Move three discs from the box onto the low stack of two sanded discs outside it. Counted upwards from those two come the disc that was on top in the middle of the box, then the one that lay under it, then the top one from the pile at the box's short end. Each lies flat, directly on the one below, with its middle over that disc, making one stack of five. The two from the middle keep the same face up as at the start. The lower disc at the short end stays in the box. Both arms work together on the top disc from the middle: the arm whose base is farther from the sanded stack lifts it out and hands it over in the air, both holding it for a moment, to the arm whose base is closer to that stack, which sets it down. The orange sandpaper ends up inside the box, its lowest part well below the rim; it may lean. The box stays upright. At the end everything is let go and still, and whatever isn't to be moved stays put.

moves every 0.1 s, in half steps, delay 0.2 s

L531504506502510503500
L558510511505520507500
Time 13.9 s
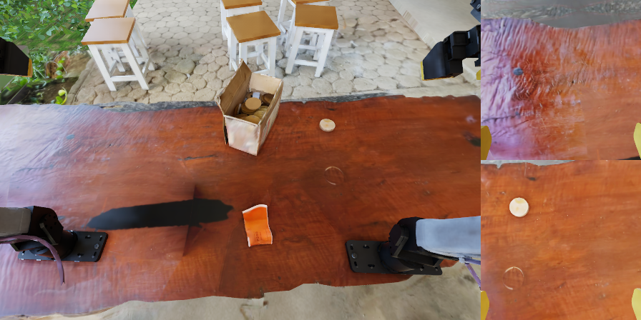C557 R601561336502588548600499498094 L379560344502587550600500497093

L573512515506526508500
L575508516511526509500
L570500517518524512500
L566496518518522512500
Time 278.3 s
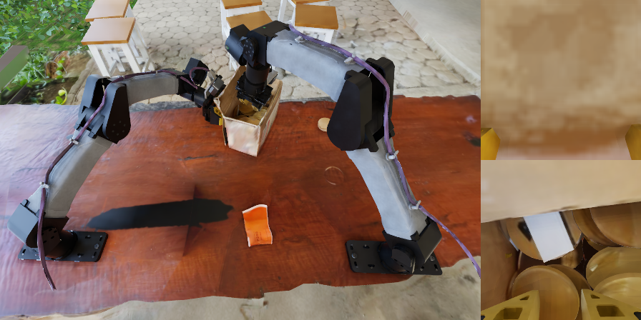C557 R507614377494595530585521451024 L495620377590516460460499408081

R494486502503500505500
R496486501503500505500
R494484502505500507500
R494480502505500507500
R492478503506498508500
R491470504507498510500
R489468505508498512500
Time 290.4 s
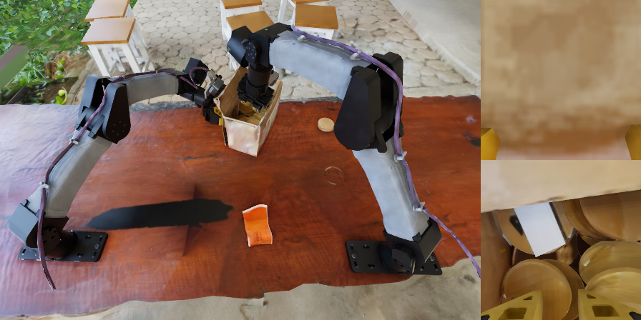C557 R508615376493595530584522451020 L495620377590516460460499408081

hold
hold
hold
hold
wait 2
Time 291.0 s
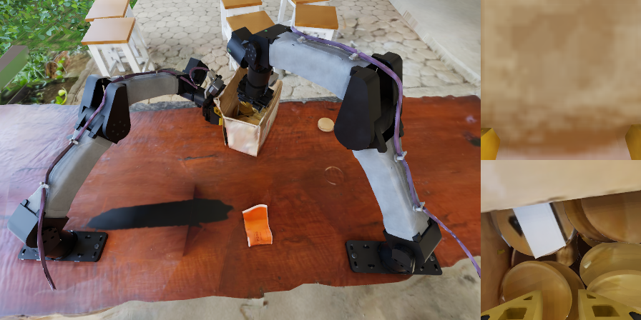C557 R508615376493595530585522452020 L495620377590516460460499408081

hold
R501502502
R498502501
R497500502
R495500503
R493500505
R491500504
R492504503
R494514499495500496500
R495520496494500495500
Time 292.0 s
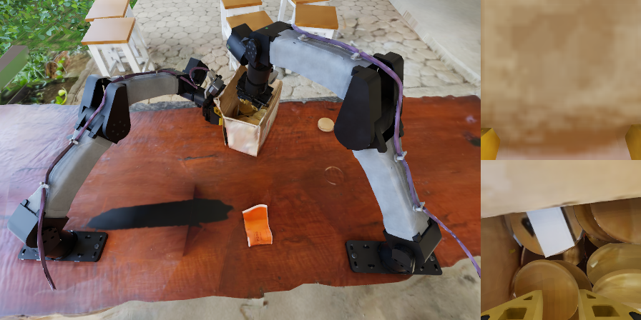C557 R507613377491594532584525452020 L495620377590516460460499408081

R495528493493500493500
R499536491490500492500
R500538490489500491500
R499536488489500491500
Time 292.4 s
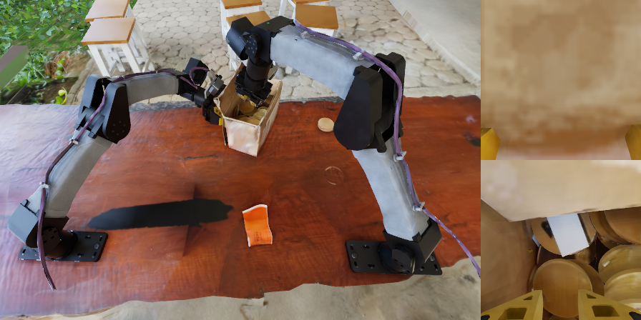C557 R506610379489593535584528453020 L495620377590516460460499408081

R498534489490500492500
R502530489490502492500
R503520493494502495500
R501506494
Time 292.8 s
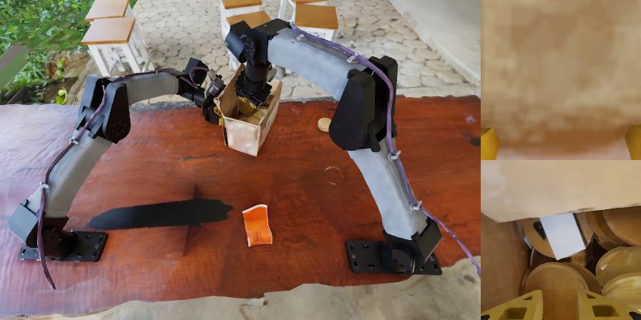C557 R506613378491594532584524452020 L495620377590516460460499408081

R501506494
R502506496
R502506496
R502506496
